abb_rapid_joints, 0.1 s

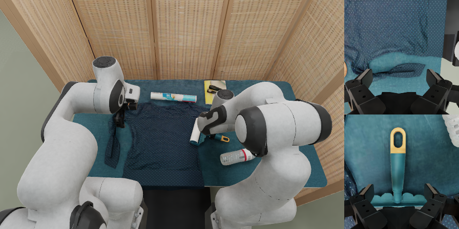R joints 2 8 8 -151 -3 159 70, 421 -177 68, -1 0 -100, -97 22 1, 83. L joints 1 -41 -1 -154 -1 113 45, 331 250 316, 1 0 -100, -100 -1 -1, 85. Camera -149 13 1100, 54 3 -84, 6 -100 0
T_ROB_R: MoveAbsJ [1.7,8.1,7.7,-150.8,-2.8,158.6,69.8], vmax, fine, tool0;
T_ROB_R: g_MoveTo 82.7;
T_ROB_L: MoveAbsJ [1.0,-40.7,-1.1,-153.9,-0.6,113.5,44.7], vmax, fine, tool0;
T_ROB_L: g_MoveTo 84.9;

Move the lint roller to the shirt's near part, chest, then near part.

T_ROB_R: MoveAbsJ [2.4,12.7,6.7,-150.1,-5.0,162.5,71.5], vmax, fine, tool0;
T_ROB_R: g_MoveTo 63.8;
